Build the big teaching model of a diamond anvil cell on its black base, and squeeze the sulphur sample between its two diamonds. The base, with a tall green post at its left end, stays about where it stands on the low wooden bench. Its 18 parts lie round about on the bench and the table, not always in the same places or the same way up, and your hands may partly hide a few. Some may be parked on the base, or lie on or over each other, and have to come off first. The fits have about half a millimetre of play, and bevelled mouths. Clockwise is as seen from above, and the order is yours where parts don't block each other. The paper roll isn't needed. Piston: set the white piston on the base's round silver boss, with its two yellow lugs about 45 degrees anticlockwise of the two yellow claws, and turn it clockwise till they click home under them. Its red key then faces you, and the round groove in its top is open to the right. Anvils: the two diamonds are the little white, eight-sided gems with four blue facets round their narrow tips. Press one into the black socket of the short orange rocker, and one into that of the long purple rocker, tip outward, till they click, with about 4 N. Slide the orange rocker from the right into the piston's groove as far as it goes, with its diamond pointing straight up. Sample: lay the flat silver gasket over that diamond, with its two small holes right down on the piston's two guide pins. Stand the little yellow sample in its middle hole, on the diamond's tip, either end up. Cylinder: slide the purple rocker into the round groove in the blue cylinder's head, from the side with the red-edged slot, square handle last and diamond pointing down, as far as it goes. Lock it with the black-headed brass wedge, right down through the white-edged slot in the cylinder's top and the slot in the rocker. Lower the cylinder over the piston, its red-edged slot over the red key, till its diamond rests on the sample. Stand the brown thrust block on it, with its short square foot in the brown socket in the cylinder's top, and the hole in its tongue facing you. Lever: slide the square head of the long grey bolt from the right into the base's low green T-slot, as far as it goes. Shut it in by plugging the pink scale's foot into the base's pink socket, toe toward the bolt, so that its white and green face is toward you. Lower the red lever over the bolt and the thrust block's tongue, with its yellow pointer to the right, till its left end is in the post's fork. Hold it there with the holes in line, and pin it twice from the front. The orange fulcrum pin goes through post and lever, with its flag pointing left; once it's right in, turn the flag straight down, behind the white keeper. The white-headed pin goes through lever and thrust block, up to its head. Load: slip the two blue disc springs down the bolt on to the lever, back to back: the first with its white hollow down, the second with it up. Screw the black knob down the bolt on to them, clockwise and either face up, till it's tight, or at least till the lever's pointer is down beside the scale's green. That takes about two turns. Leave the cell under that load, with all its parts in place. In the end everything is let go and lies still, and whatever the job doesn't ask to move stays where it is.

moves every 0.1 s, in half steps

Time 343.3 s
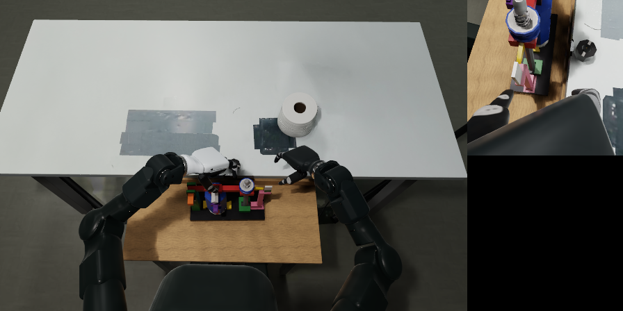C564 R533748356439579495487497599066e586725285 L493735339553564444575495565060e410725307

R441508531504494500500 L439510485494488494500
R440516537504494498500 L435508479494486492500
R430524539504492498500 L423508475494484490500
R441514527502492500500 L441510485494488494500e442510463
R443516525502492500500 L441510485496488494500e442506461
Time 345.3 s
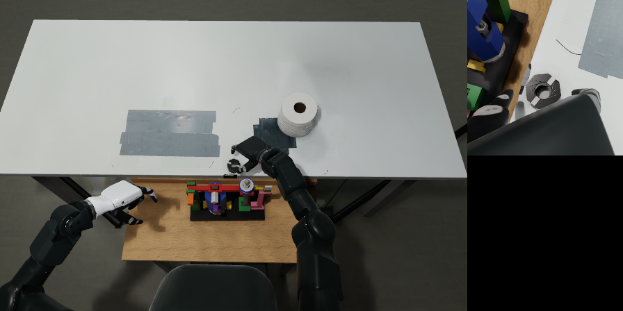C564 R502775376445583492473491596066e549723303 L439738321574555460552493585060e367728263

R492512496 L445510480498496506500
R492502496 L437508477500498506500
R496500498 L429508477500496508500
L443508485498494506500
L455508486498496506500
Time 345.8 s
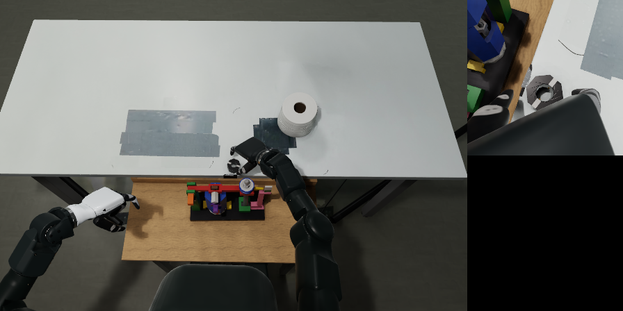C564 R501776376445583492473492596066e548723304 L427740316572558461551494586060e362723253

L461506486
Re504490504 L465504488498500504500
Re506488506 L469504489
R504498504 L476502491498498504500
R504494506 L480502493
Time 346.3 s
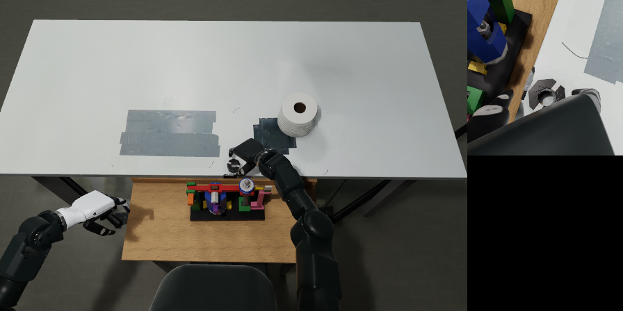C564 R500777375445583490471492595066e548722304 L421740314571559461550496586060e360720249

L482502493
L482502493500500504500
L482502493
L484502495
L490502496
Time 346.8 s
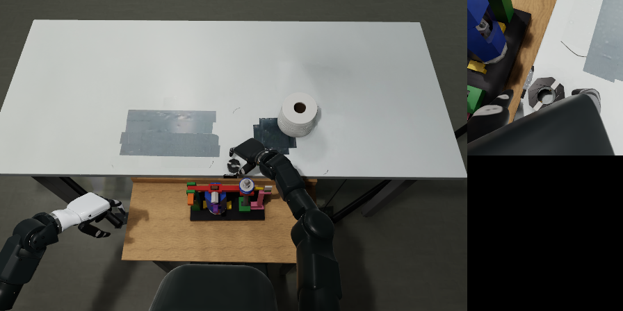C564 R500777375445583491472492596066e548722304 L418741313570561461551497586060e359719247

L494500498
hold
hold
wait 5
R496506500
R496514502
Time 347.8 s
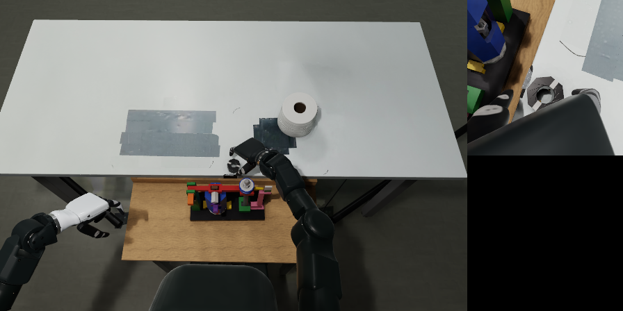C564 R501777376445583492473491596066e548722304 L417741313569561462550497586060e359718246

R494514500
R490514496
R488514497
R494518498
R494520498
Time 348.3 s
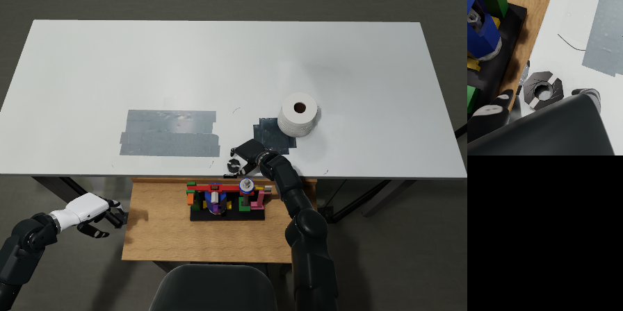C564 R501780377444583492474491596066e544722304 L417741313569561462550497586060e359718246

R492512498
R490504498
R490500496500498498460
R494502496500498498460
R496502496500498500478
